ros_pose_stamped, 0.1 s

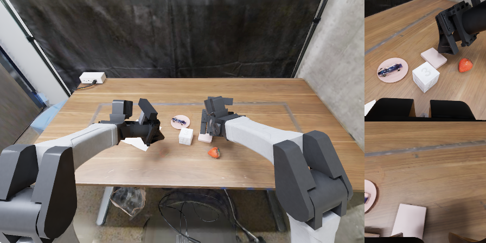R 516 -106 61, 73 -11 -68, -14 -99 1, 73. L 455 117 95, 44 -74 -51, -84 -54 5, 0. Camera 37 18 637, 68 2 -73, 2 -100 -2
right_pose: {position: {x: 0.5159, y: -0.1058, z: 0.0607}, orientation: {x: 0.914, y: -0.062, z: 0.401, w: 0.033}}
right_gripper: {position: 0.0725}
left_pose: {position: {x: 0.4547, y: 0.1174, z: 0.0953}, orientation: {x: 0.768, y: -0.406, z: 0.424, w: 0.257}}
left_gripper: {position: 0.0000}

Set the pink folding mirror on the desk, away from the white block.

right_pose: {position: {x: 0.5149, y: -0.1058, z: 0.0556}, orientation: {x: 0.916, y: -0.058, z: 0.396, w: 0.034}}
right_gripper: {position: 0.0740}
left_pose: {position: {x: 0.4546, y: 0.1172, z: 0.0952}, orientation: {x: 0.768, y: -0.406, z: 0.423, w: 0.258}}
